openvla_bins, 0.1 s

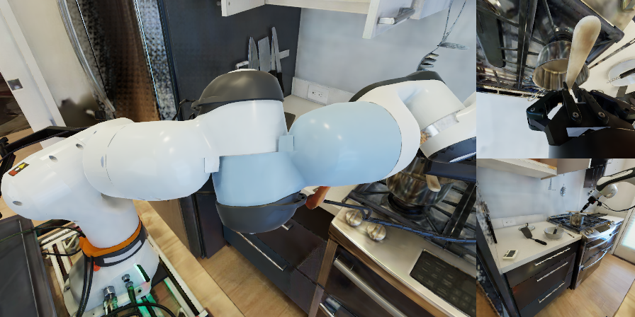R 525 3 737, 23 33 92, -93 -20 30, 18. Camera 652, -3 -80 -60

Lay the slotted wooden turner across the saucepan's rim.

132 130 132 128 128 128 0
